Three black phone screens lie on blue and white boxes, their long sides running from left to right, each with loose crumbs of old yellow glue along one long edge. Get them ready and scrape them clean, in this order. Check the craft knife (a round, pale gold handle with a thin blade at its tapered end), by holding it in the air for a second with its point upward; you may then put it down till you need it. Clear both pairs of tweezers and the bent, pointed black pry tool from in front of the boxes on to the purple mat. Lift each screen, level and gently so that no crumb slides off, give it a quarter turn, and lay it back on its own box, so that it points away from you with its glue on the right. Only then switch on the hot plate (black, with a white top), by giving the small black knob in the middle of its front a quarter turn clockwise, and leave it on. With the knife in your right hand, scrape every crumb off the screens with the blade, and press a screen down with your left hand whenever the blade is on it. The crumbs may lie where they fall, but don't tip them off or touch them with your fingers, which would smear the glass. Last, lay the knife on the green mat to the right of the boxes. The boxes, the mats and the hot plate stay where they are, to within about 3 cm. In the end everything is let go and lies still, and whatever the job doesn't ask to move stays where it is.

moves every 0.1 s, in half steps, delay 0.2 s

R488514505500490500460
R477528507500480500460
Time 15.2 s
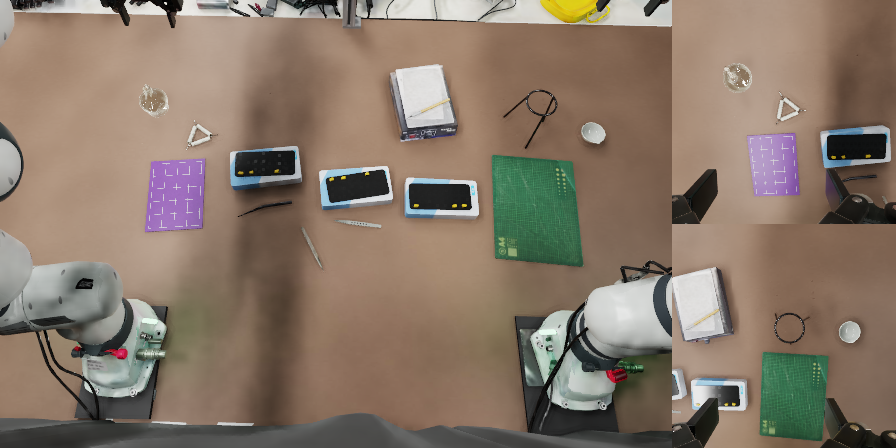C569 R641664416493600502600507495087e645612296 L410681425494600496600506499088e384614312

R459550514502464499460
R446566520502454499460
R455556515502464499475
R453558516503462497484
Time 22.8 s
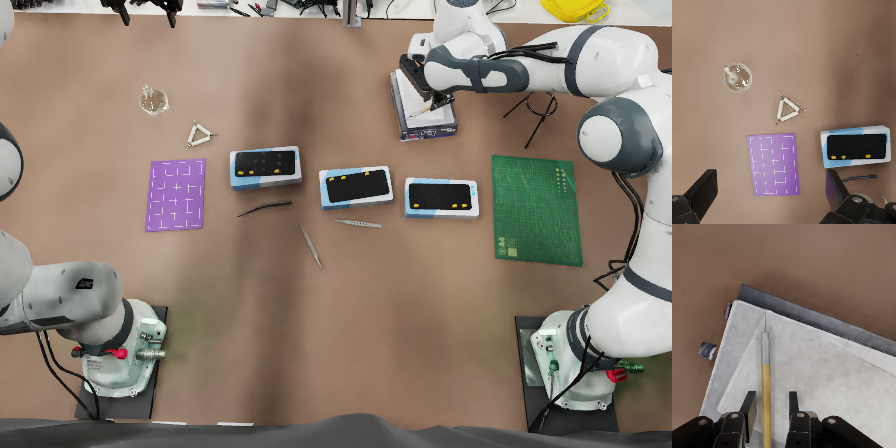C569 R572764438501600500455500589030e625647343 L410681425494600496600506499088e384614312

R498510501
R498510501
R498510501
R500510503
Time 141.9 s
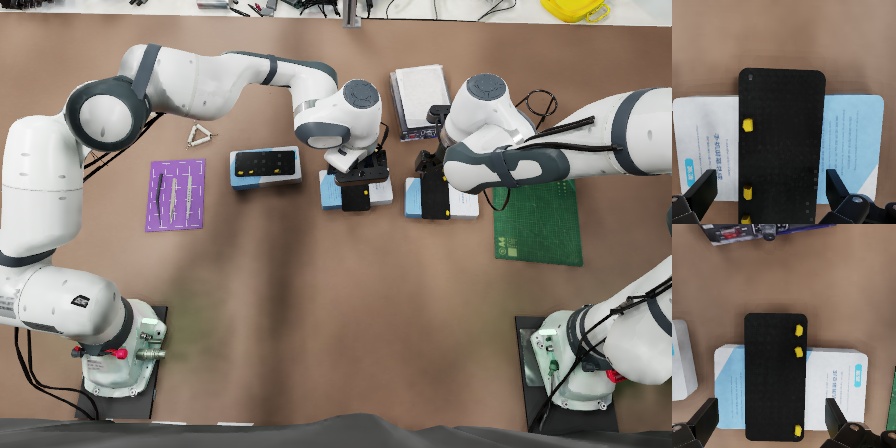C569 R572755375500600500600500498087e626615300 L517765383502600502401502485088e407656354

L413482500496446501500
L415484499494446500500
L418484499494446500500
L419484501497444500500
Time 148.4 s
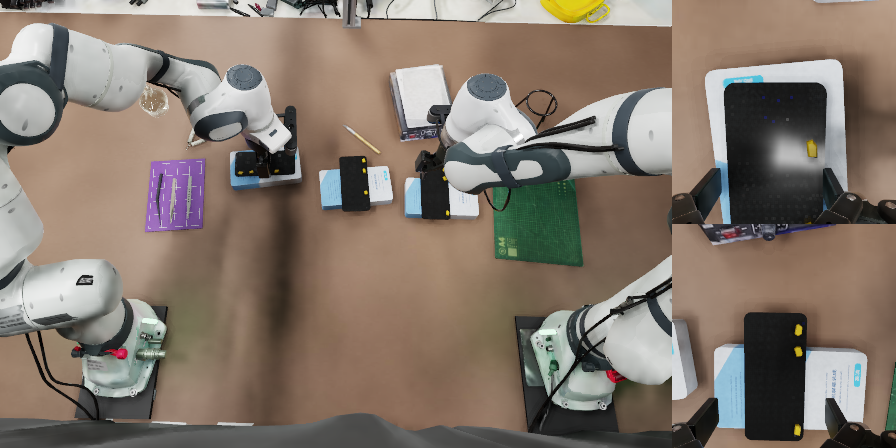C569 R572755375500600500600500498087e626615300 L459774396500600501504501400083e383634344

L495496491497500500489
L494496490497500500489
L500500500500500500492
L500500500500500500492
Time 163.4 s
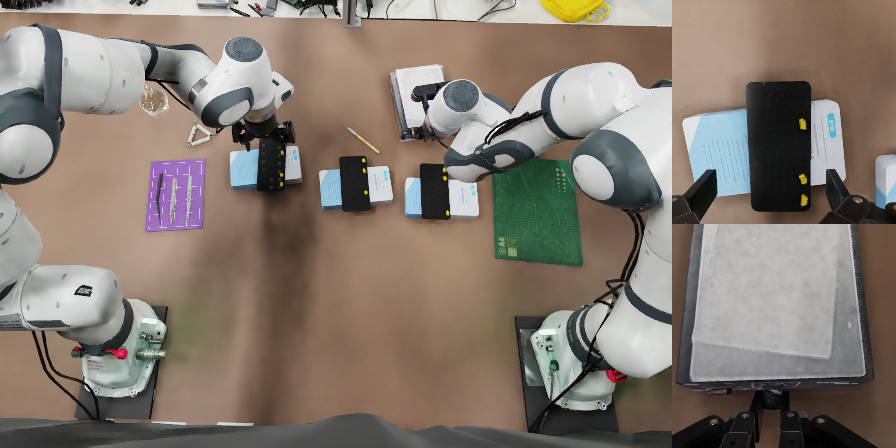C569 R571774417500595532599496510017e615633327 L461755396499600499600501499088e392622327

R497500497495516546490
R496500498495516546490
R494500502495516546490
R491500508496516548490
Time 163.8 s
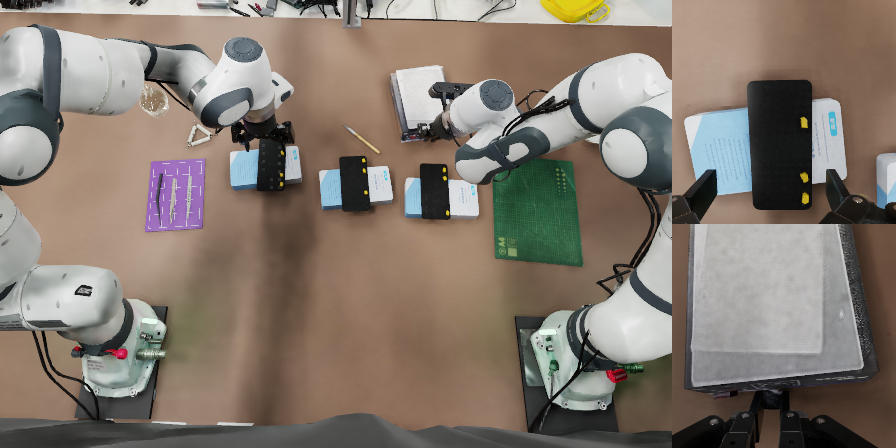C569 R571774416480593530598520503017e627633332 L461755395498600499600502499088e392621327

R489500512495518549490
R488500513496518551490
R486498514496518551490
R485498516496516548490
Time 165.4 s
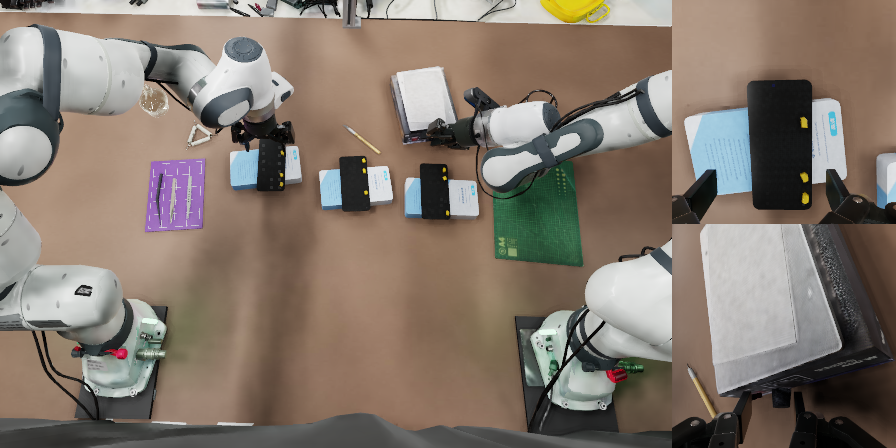C569 R569772415442575532576564488039e664650345 L461755395498600499600502499088e392621327

R508506506
R509502508
R508500506
R508500506
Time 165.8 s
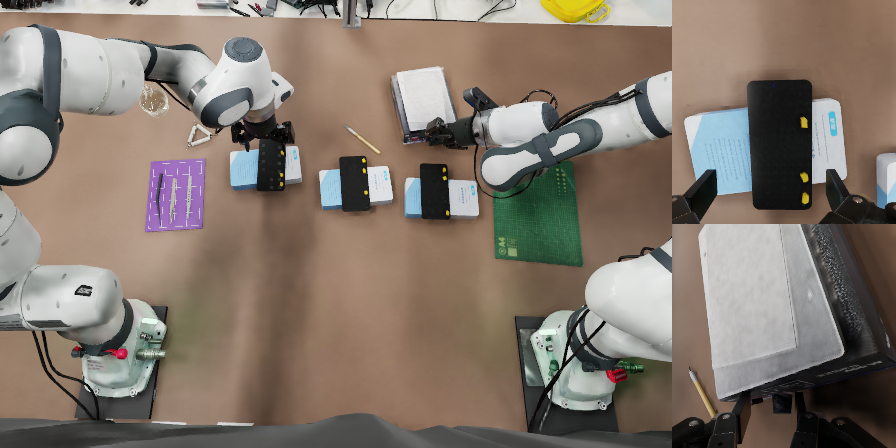C569 R569773416441574532575565487040e665652346 L461755395498600499600502499088e392621327

R508500506
R506500508
R505500506
R505500506
R505500506
R505498506
R505500506
R505500506
R505500506
R505500506
R507498499
R509496489
R517486486501498489500
R526476481502496477500
R539458475504490462500
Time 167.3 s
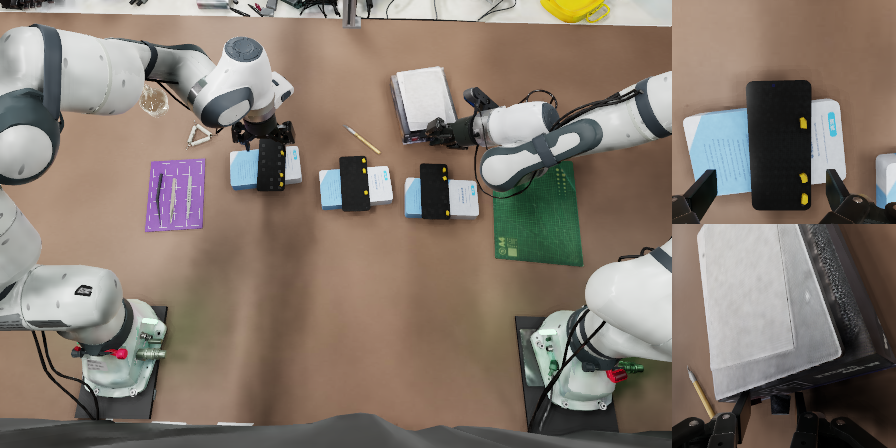C569 R569773416441574532575565487040e664650345 L461755396499600499600501499088e392621327

R548442467506486448500
R547428460506484439500
R545420451505484438500
R508432451506476445490
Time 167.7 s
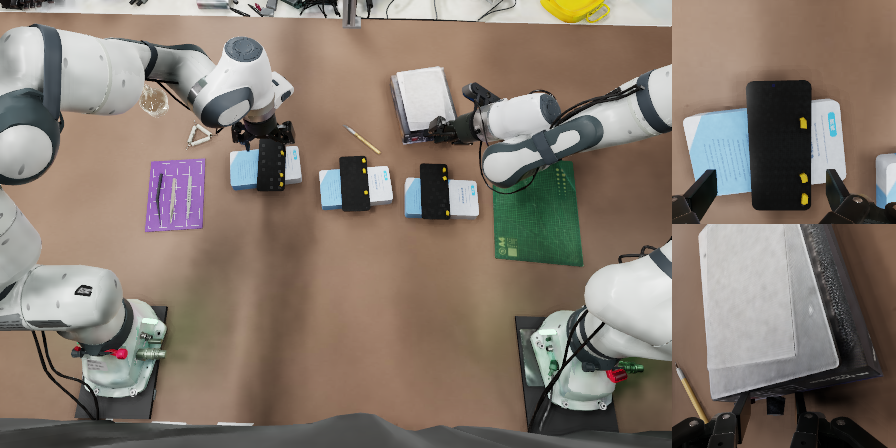C569 R573771417449581531583555493040e659644342 L461755396499600499600501499088e392622327

R473450452506468455490
R442474457506462466491
R425494467504456473500
R441504477502464480500
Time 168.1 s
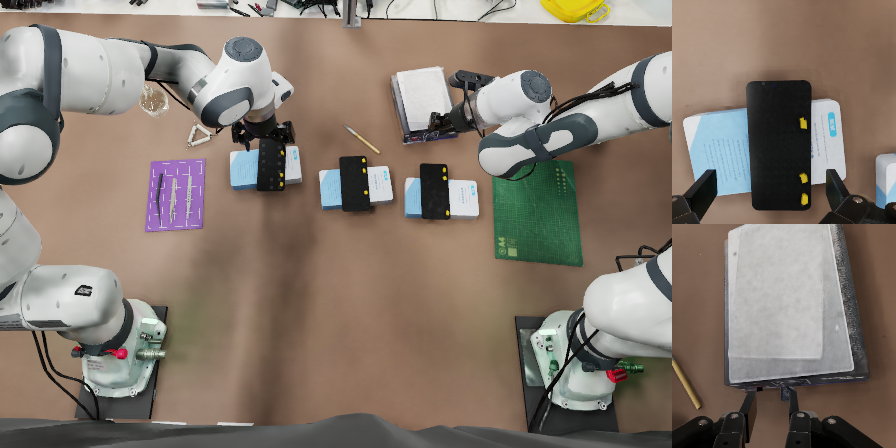C569 R570760414468590529595531509030e644629330 L461755396499600499600501499088e392622327

R439508487502460480500
R430510492503456479500
R440516491501462483500
R424518491501460483500
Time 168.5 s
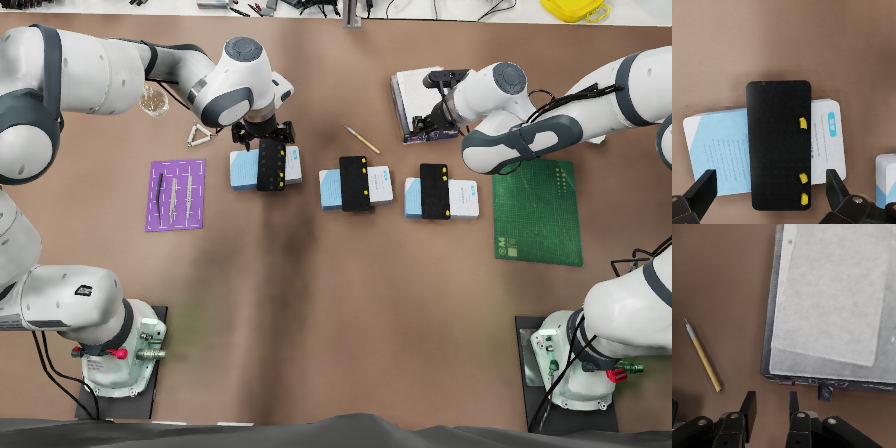C569 R561758413471592526594522525030e638628329 L461755396499600499600501499088e392622327

R416520490501456483500
R428520490500462484500
R421520491500460484500
R414518492501456483500
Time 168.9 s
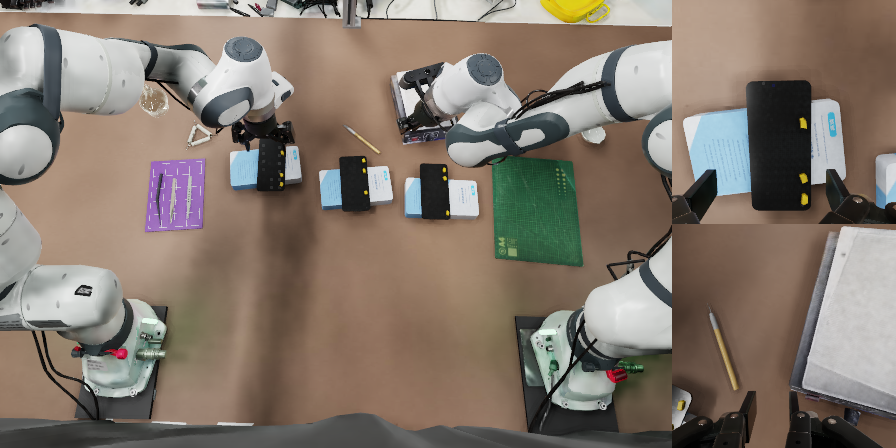C569 R550757413475594523589513543030e634631331 L461755396499600499600501499088e392622327

R428518490501462486500
R417522489500458484500
R410524487499454483500
R426524487498464486500
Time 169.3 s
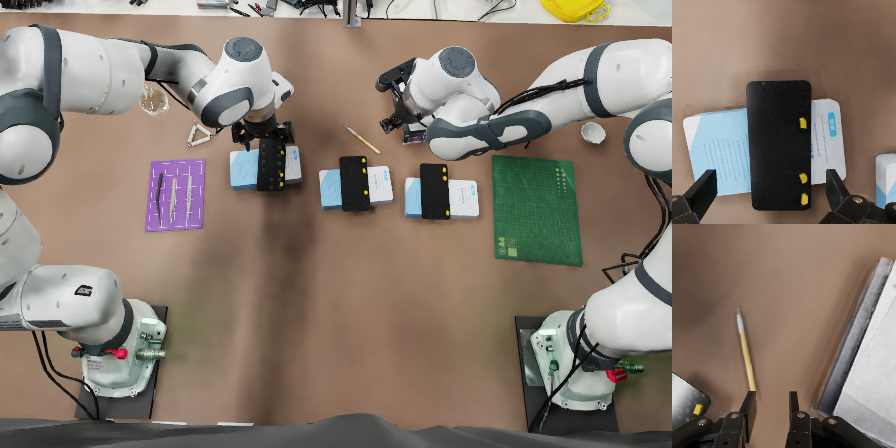C569 R542757414478595522582507556030e630634334 L461755396499600499600501499088e392622327

R436546486498470491500
R453564485498476494500
R469568485498482494500
R479568484496486495500
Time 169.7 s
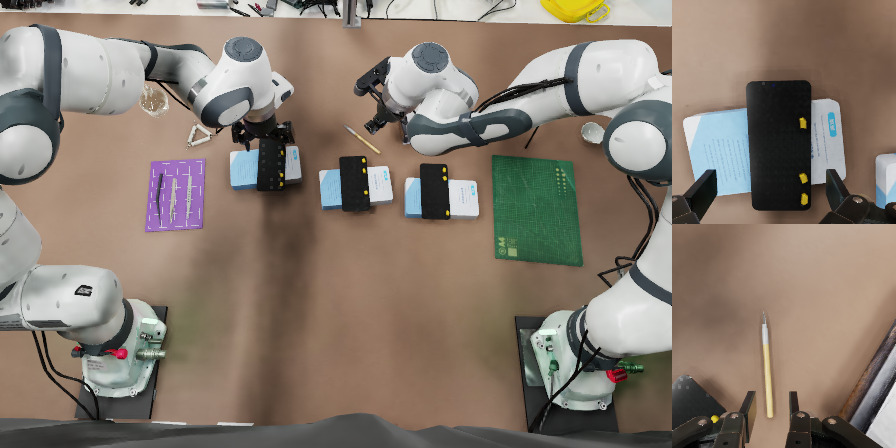C569 R532759415480596520573501568030e625639337 L461755396499600499600501499088e392622327

R481560484497488497500
R483552483499490498500
R482544482499490498500
R483540480499492498500
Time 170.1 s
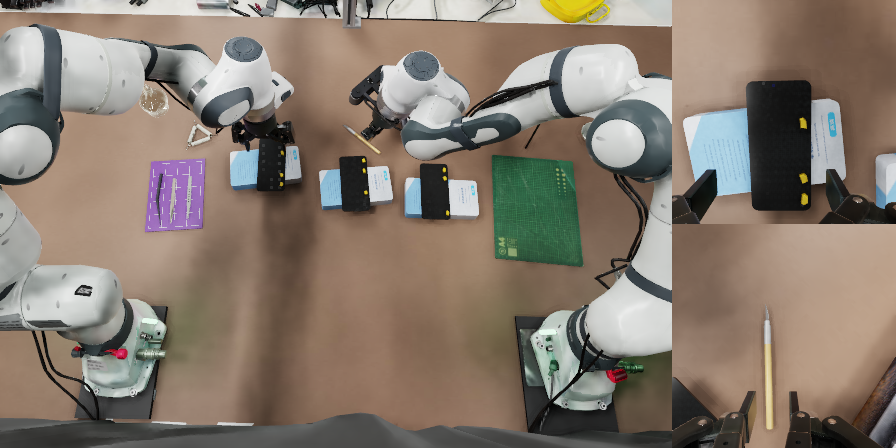C569 R531767415482597518571500570030e623644340 L461755396499600499600501499088e392622327

R480532480500492500500
R482530482498492501500
R483530480498494501500
R483532480498494501500
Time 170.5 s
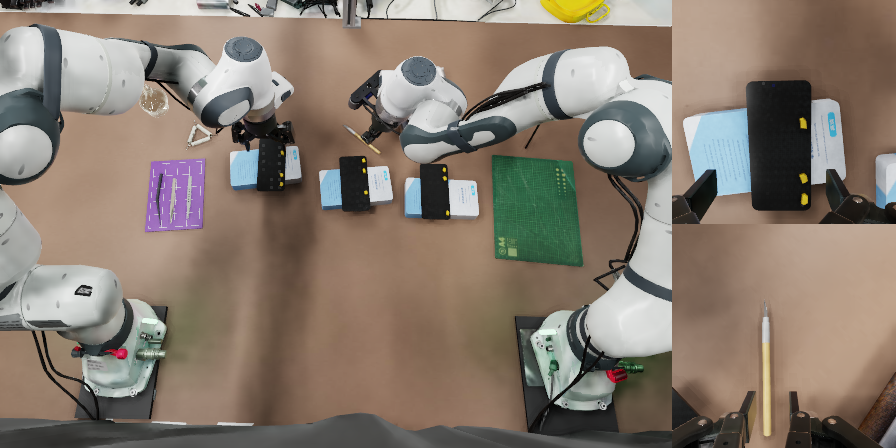C569 R531770415482597518570500571030e621646342 L461755396499600499600501499088e392622327

R483532480500494500500
R483526480500494500500
R482522479497494500500
R482516479
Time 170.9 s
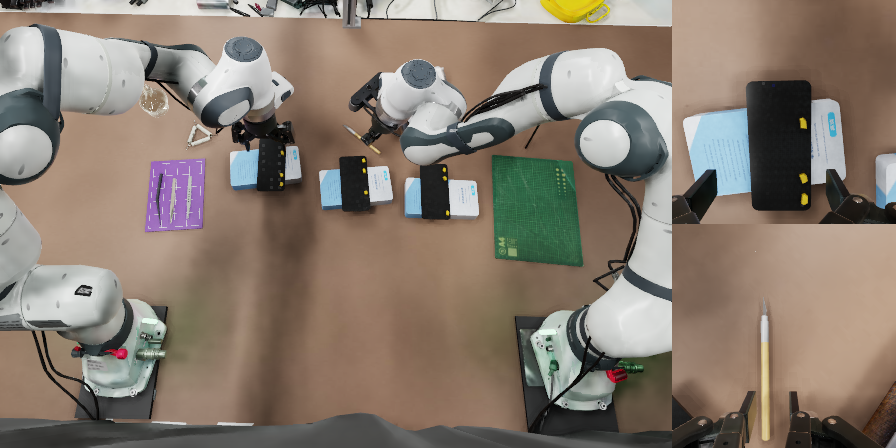C569 R531773415482597518570500571030e621647342 L461755396499600499600501499088e392622327

R485514479
R483514477
R485516476
R486514478
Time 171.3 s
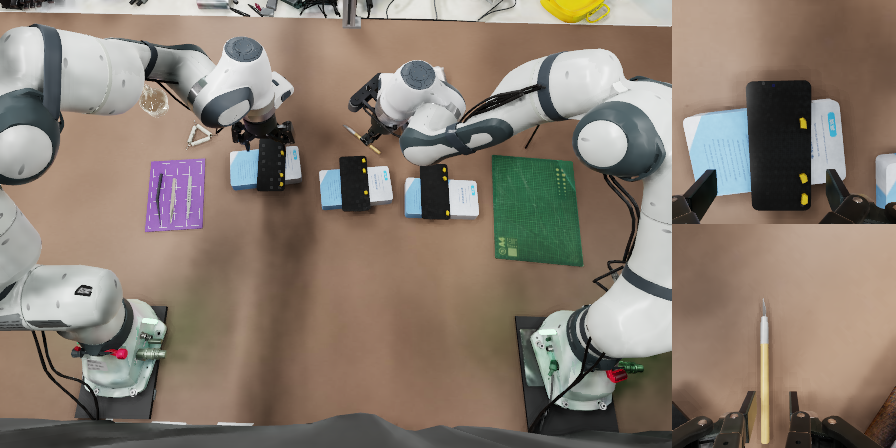C569 R531773415482597518570500571030e620648342 L461755396499600499600501499088e392622327

R491510484
R496504493
hold
hold
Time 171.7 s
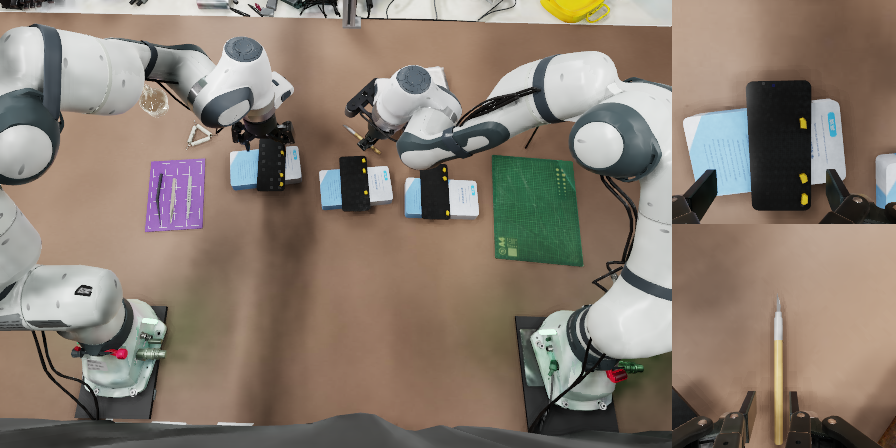C569 R529775413482597517569500573030e620649343 L461755396499600499600501499088e392622327

R501496502
hold
hold
hold
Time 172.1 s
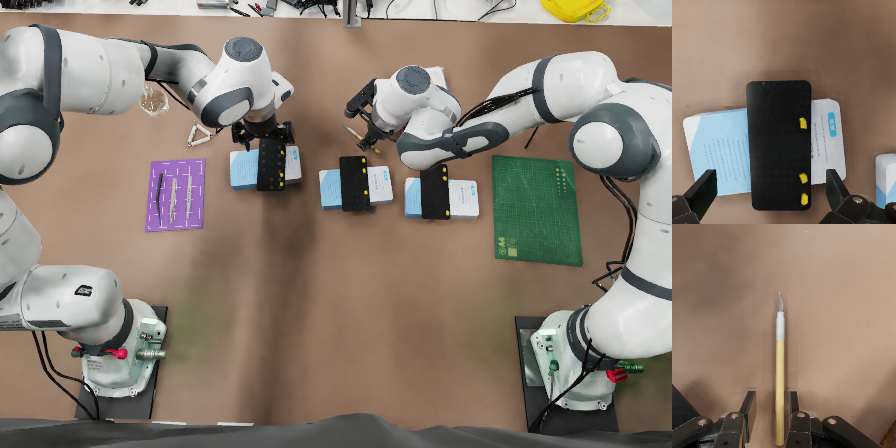C569 R529775413482597517568500573030e619649343 L461755396499600499600501499088e392622327

hold
hold
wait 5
R499504498
R494508500
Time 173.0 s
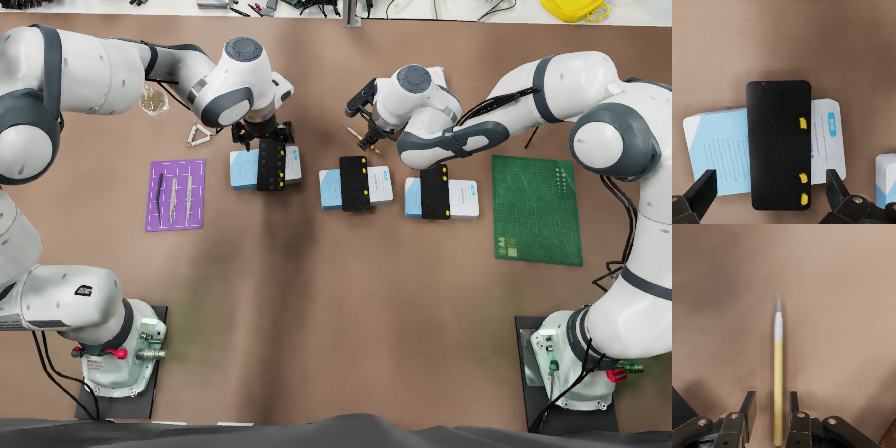C569 R529775413481597517568501573030e620649343 L461755396499600499600501499088e392622327

R493510501
R493514501
R491516502
R491518502
R491520502
R491520505
R491520505
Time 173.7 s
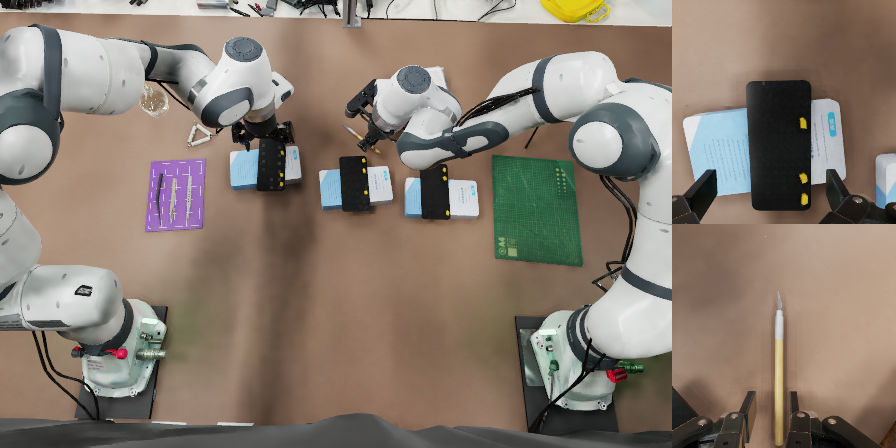C569 R529776413481597516568501573030e619649343 L461755396499600499600501499088e392622327

R491518508
R491518508
R491518508
R491520508
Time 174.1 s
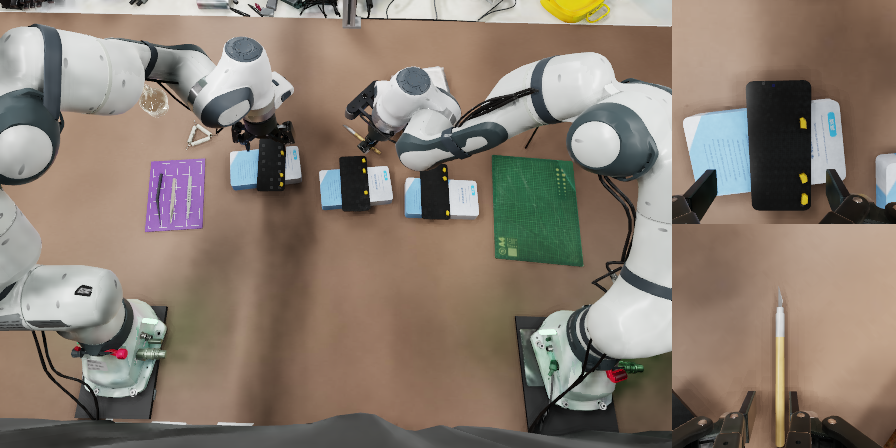C569 R529778412481597515569502573030e619650343 L461755396499600499600501499088e392622327

R491520508
R490520506
R490524506
R490526506
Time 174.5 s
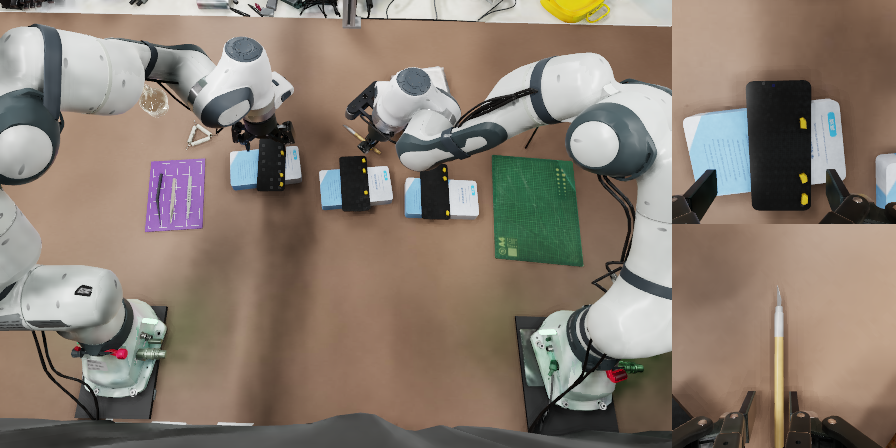C569 R529778412481597515569502573030e619650344 L461755396499600499600501499088e392622327

R490530506
R500500500500500500500
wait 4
R500498500
R500498500500500500470
R500498500500500500470
R500498500500500500471
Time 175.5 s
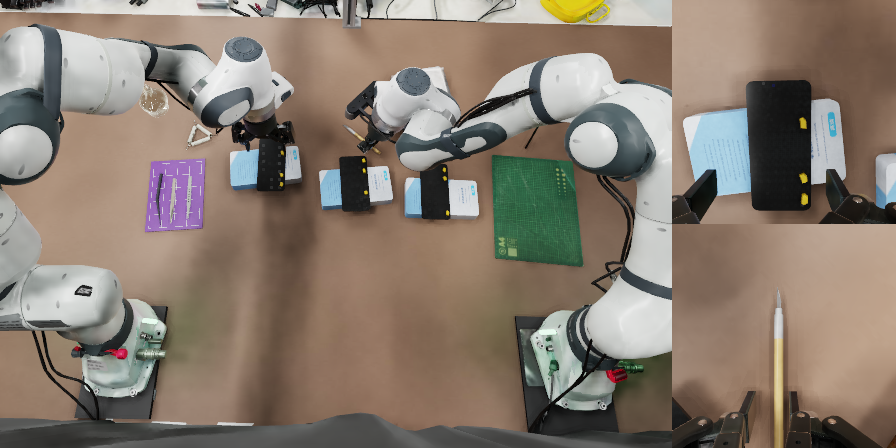C569 R529778413481597516569502573029e619650344 L461755396499600499600501499088e392622327

R502500499500500500488
R502500499500500500493
R502500499500500500493
R502500499500500500493
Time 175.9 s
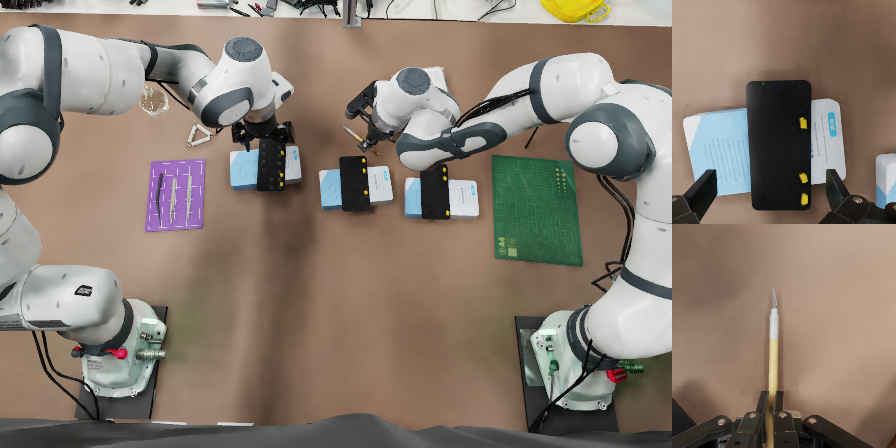C569 R529778413481597516569502573007e619650344 L461755396499600499600501499088e392622327

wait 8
R500474497
R500450497
R502420499
R506400498
R512414495
R513412491
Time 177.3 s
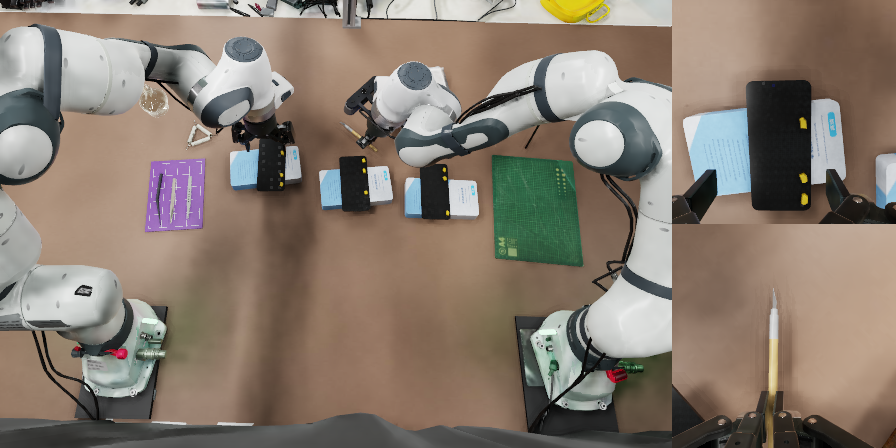C569 R527773413479597515569503573007e620648343 L461755396499600499600501499088e392622327

R514414488
R511432488
R496436474
R482438457499500493493
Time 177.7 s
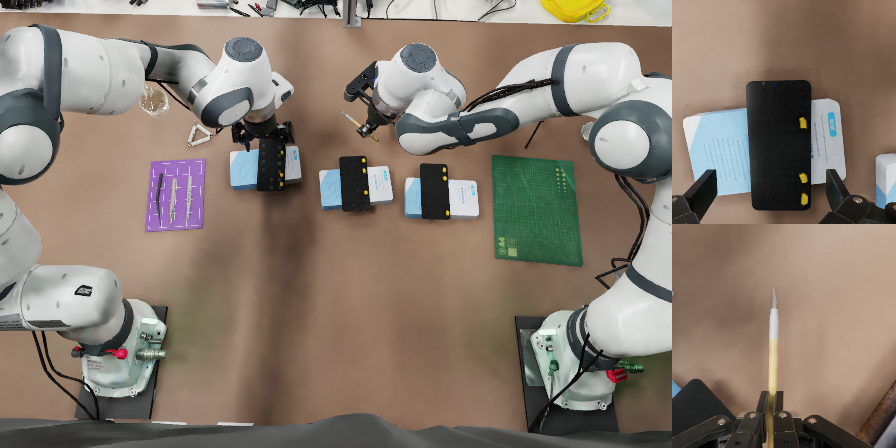C569 R527759413480597516569503573007e623642339 L461755396499600499600501499088e392622327

R478448453498500494493
R468456443499502493493 L500500503499500493460
R458466438499504493493 L498502504501500486460
R450472429498506491493 L495504504500500482460
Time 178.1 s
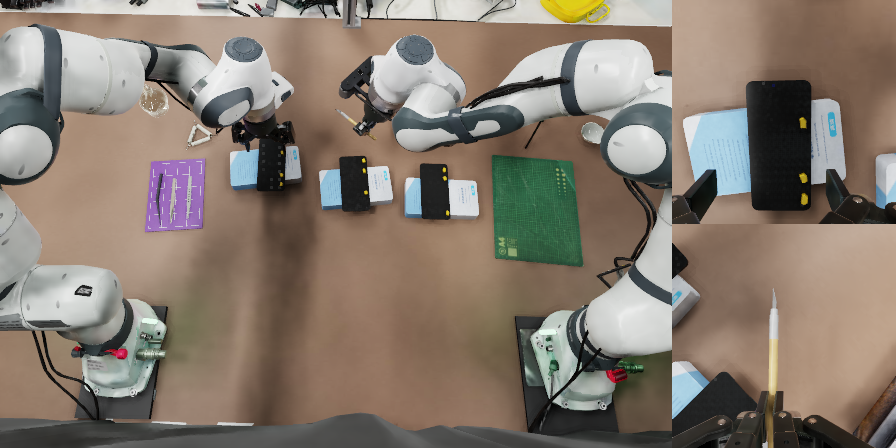C569 R524752409480597514567503574007e623638335 L461755396499600499600501499088e392621327

R462480446499506493493 L492502499497500484460
R459480446499506493493 L489500499495502478460
R456480448501508492493 L493498498497502471460
R449480443501508492493 L494498500497502466463
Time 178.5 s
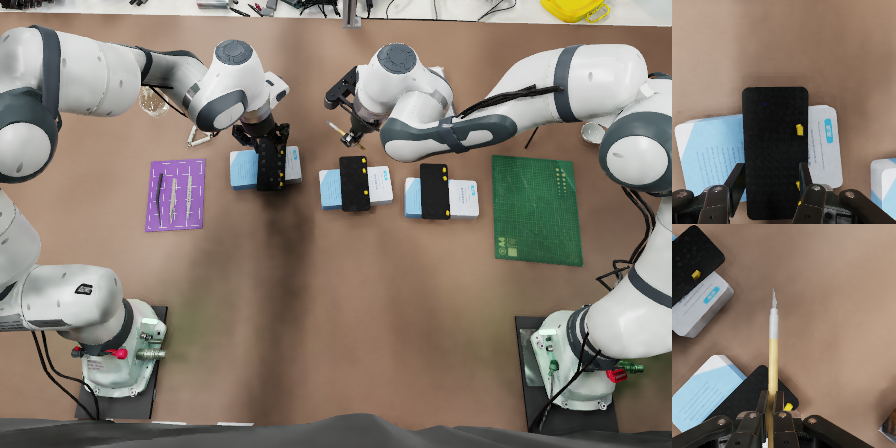C569 R517750398483598512567503574007e619636332 L461756397505600501600495500043e390621327

R458480460502508493493 L492498497498502473478
R452480459502506493493 L490498498498502473491
R449484459502506493493 L496498498498502470500
R444486453502508493493 L500498500497504466500
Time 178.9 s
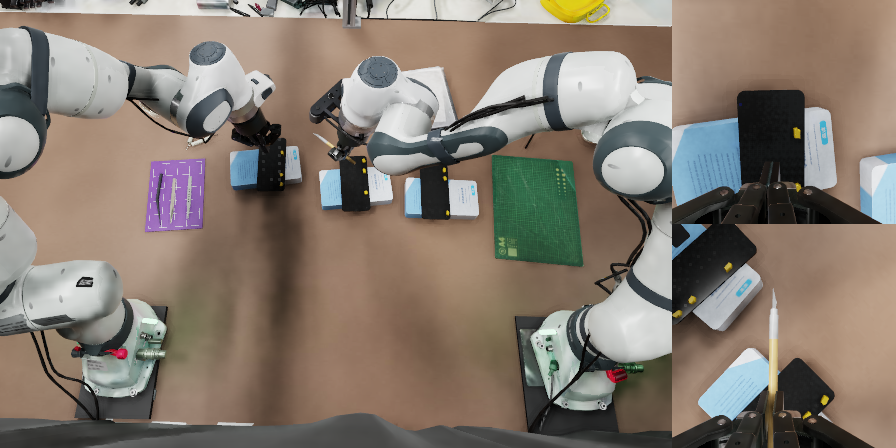C569 R510749388485598510567502574007e615636330 L460757398519598501598481500001e386621327

R453488466503508495493 L501498502497502471500
R449494465503508495493 L504502505497502469500
R445500463503506495493 L511504507496502464500
R437504457502506493493 L515504508496502459500
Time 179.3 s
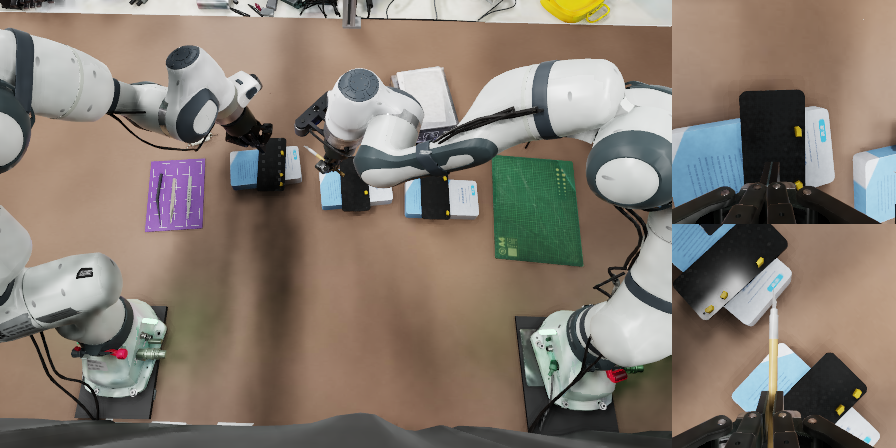C569 R503748378488599509568502574007e611636327 L457757398531595501595469499001e380621328

R444504471503506495493 L515504508496502464500
R437512469503506495493 L515510511496502464500
R434518469502508496493 L518514511497502466500
R428524462500508494493 L520516512497500463500
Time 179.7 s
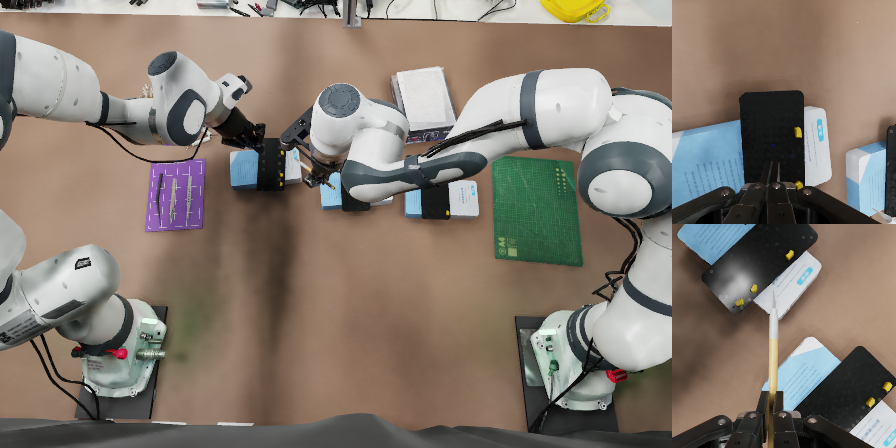C569 R496748369490599509568500574007e606637324 L456759399542591500591458498001e372625332

R440522475502506496493 L522508510498500467500
R445536484503506495493 L523518509498500473500
R452546493505506496493 L523522509499500480500
R460548502505506496493 L521522509500500484500
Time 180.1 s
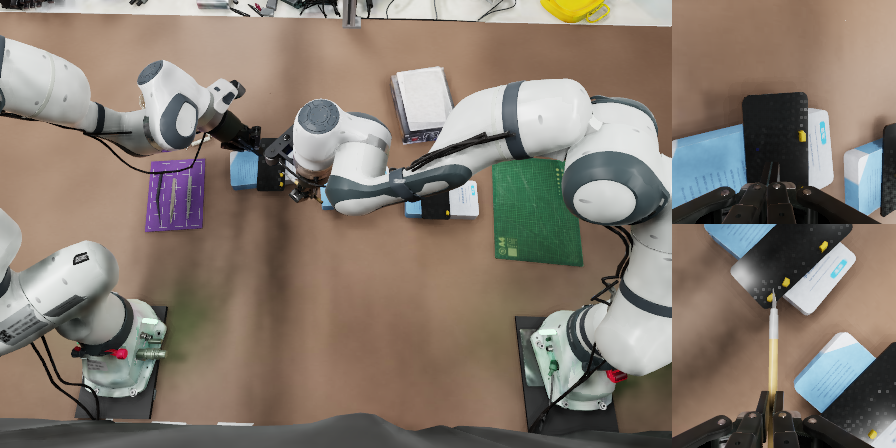C569 R490750362492599507568501573007e602639323 L456763399551586499586449498001e364630338

R467550510506506498493 L518518511500500487500
R473548521509506498493 L516514513501500489500
R477542525510506499493 L517510514501500492500
R478538527510504499493 L519506516502500493500
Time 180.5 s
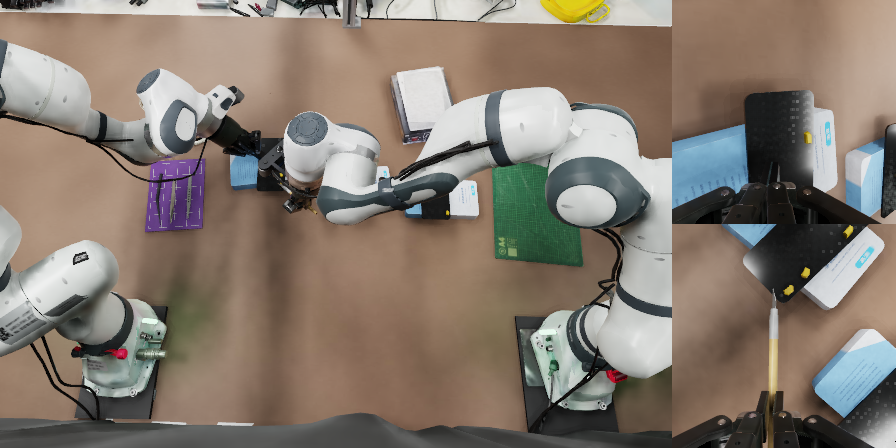C569 R487756358493600504568501573007e598643324 L457767398554584498584445499001e361635341

R477532525511504501493 L519504516502502493500
R475524526511504501493 L517500517502502493500
R474522525510504502493 L516502518502502493500
R475522524510504502493 L516506518502500493500
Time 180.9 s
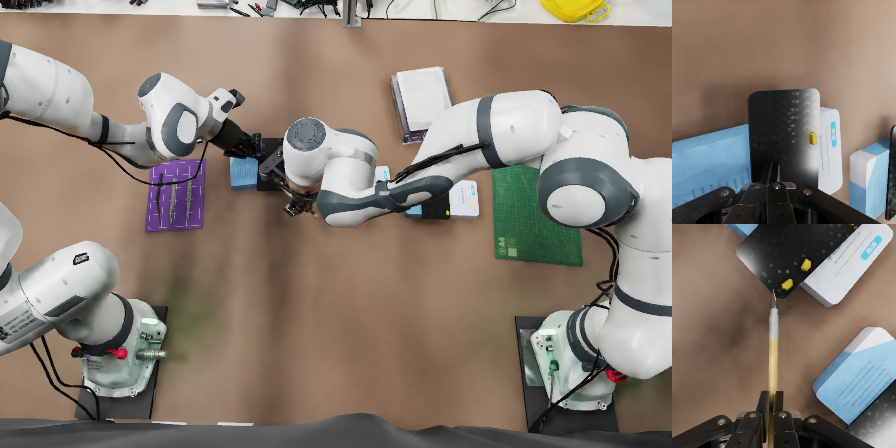C569 R487761358495600504569501573007e596645325 L457769398555584498584445499001e361636343

R475524524510504502493 L516510518503500492500
R477526525511504501493 L516514518501500492500
R475522524511504501493 L514514517501502492500
R475516524511504501493 L513512515501502492500
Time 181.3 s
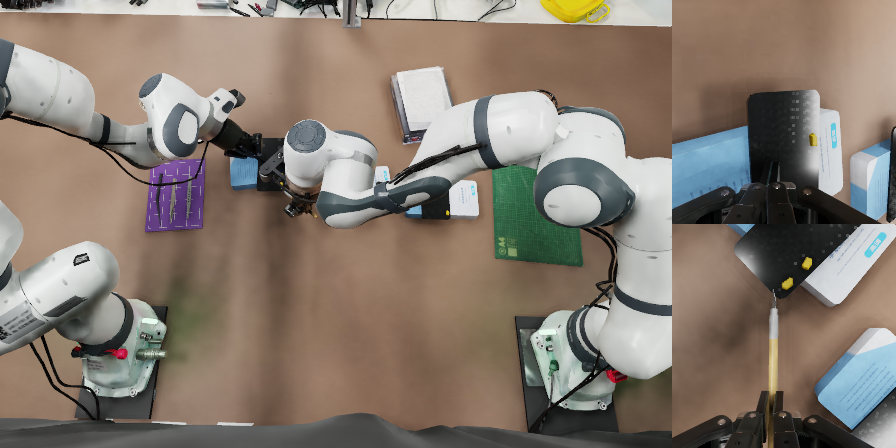C569 R487763358494600504569501573007e596646325 L457770398554584499584446499001e361636343

R475512524511504501493 L513512512501502492500
R475508524511504501493 L513512512499502493500
R480508520510502502493 L512512511499502493500
R485508513 L512512511499502493500
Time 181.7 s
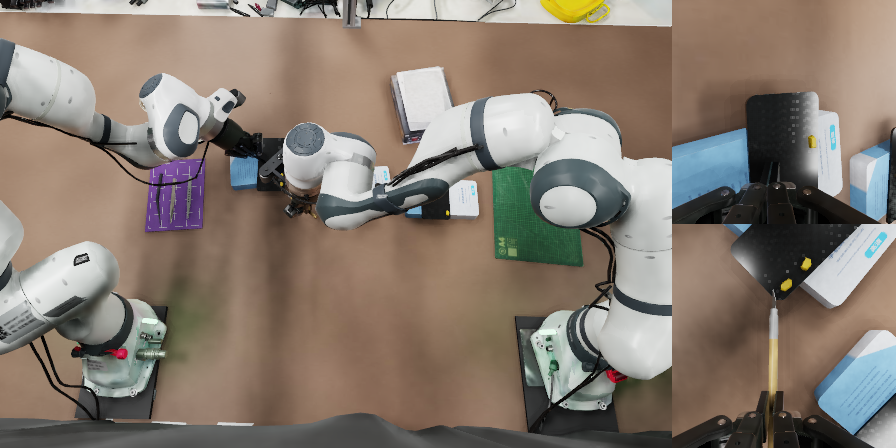C569 R486764359495600506569499572007e595648325 L457770399555584499584445499001e361636343

R492504506 L512512511499502493500
R498500504 L512512511499502493500
R503498503 L512512511499502493500
R503496500 L512512511499502493500
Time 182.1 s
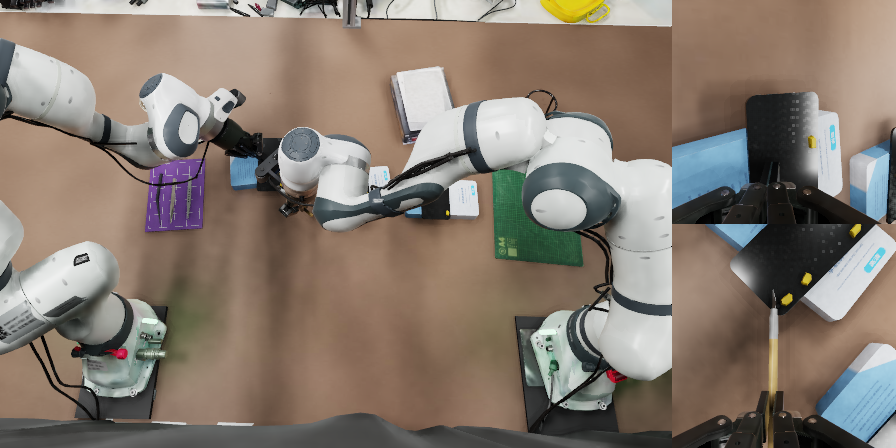C569 R484766361494599509570498572007e593650325 L457770399555584499584445499001e361636343

R504496499 L512512511499502493500
R504498499 L512512511499502493500
R504498499 L512512511499502493500
R506498498 L512512511499502493500
R504498499 L512512511499502493500
R504498499 L512512511499502493500
R506498498 L512512511499502493500
R506498498 L512512511499502493500
R506498498 L512512511499502493500
R506498498 L512512511499502493500
R506498498 L512512511499502493500
R506498498 L512512511499502493500
R504498499 L512512511499502493500
R504496499 L512512511499502493500
R504496499 L512512511499502493500
R503496500 L512512511499502493500
R503496500 L512512511499502493500
